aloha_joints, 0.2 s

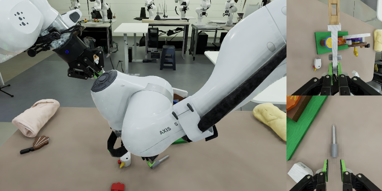R joints 13 17 46 -116 -39 115 127, 380 6 59, 30 -30 -91, -72 -69 -1, 28. L joints -37 -27 13 -136 -19 141 -25, 481 161 302, 39 -48 -79, 11 -82 56, 11. Camera -112 2 541, 89 4 -45, 4 -100 0
[-0.641, -0.479, 0.235, -2.372, -0.332, 2.468, -0.428, 0.12, 0.228, 0.288, 0.801, -2.026, -0.674, 2.003, 2.225, 0.32]

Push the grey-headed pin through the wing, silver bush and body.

[-0.641, -0.478, 0.235, -2.372, -0.332, 2.467, -0.428, 0.00, 0.226, 0.290, 0.781, -2.049, -0.694, 2.035, 2.227, 0.32]
